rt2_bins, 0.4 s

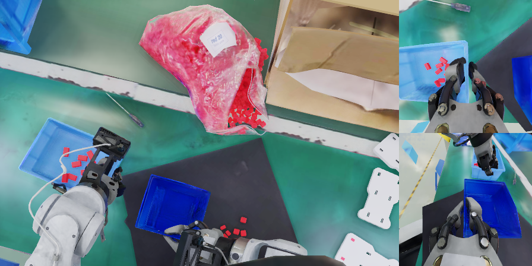R 243 55 70, 45 83 -33, 89 -46 5, 3. L 406 149 42, 49 -23 -84, -60 -79 -13, 5. Camera 201 -2 1025, 25 -5 -97, -20 -98 0

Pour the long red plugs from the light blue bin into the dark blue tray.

0 130 127 119 121 118 129 255 128 128 128 128 128 128 255
